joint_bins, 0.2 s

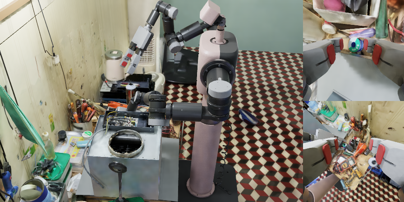R joints -29 101 -126 106 34 -120 -145, 514 -136 396, 43 38 -82, 51 -85 -13, 106. L joints 3 91 37 -68 -80 30 -2, 532 56 55, 35 -32 -88, -93 -18 -31, 73. Camera 123 1552 1344, 12 -82 -56, -99 -14 0

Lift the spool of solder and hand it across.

128 128 128 128 128 128 128 255 123 131 135 126 122 124 125 179
